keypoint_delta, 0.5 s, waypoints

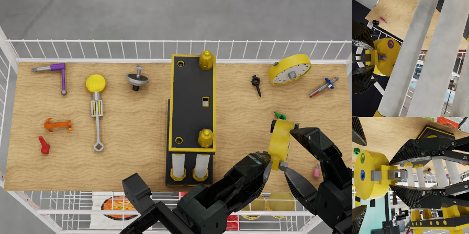R 181 901 293, -53 35 78, -4 -92 39, 94. L 146 885 249, 76 19 62, -5 -93 36, 28. Camera 1025, 0 94 35, 100 0 0

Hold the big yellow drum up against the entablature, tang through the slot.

R495503507500496503499504499 L500500500502526490499474510
